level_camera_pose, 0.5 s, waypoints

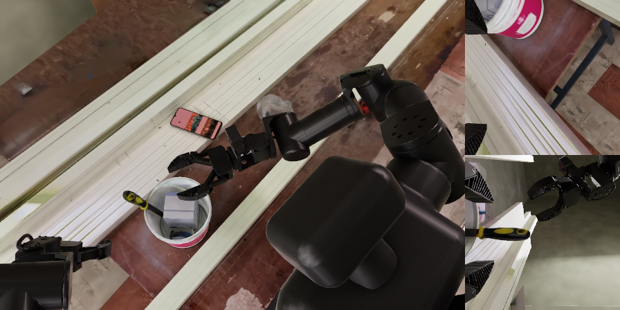R -151 917 361, -92 5 -39, -39 7 92, 74. L -354 909 203, 2 91 42, -100 0 4, 105. Camera 1140, 0 90 43, 100 0 0
R462729340408505461461507592074 L411727301502591542400500504105

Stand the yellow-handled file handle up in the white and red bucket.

R480718348408504461461508592105 L412727301502591542400500504105
